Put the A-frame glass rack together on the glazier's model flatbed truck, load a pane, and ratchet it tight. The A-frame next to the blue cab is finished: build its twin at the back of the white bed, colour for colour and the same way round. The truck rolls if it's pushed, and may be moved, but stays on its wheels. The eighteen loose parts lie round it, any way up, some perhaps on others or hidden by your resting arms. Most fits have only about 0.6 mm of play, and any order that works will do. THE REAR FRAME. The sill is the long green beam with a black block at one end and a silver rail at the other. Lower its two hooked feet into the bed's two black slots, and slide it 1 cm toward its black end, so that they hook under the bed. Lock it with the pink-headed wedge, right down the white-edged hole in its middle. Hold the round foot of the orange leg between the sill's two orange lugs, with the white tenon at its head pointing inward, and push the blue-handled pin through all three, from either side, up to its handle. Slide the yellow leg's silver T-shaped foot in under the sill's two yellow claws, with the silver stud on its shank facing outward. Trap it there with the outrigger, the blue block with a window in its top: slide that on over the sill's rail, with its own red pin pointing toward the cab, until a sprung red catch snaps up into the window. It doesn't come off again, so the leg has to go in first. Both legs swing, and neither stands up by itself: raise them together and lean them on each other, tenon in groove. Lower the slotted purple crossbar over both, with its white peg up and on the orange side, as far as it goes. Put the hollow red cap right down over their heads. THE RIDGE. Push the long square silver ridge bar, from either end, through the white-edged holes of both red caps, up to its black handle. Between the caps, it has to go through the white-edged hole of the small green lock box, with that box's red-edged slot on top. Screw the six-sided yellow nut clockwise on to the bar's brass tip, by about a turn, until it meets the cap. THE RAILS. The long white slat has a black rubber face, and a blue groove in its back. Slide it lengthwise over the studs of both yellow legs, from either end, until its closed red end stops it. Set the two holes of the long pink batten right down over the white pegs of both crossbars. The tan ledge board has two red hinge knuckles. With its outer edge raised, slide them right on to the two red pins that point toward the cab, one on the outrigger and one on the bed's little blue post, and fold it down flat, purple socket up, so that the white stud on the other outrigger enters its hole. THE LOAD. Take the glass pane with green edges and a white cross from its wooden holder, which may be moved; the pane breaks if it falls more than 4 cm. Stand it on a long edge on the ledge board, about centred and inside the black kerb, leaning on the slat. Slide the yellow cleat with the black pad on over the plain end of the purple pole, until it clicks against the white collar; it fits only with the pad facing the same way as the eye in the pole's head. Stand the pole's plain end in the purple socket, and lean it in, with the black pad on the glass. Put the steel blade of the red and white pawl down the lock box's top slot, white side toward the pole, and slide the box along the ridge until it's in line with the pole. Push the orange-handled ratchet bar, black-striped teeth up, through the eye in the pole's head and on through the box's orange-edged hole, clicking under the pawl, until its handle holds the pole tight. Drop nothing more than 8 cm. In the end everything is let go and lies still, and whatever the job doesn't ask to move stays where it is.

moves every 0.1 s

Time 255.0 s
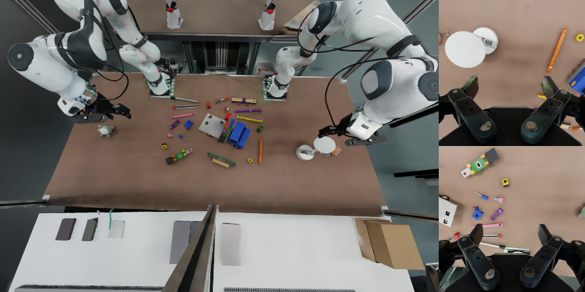C572 R377658338505600507400505496085e366597451 L630660315503600504401504490085e628603430

R504510496500504500475
R508520493501508499475
R514533488501513499476
R519541484501516498492
R521539484501516498500
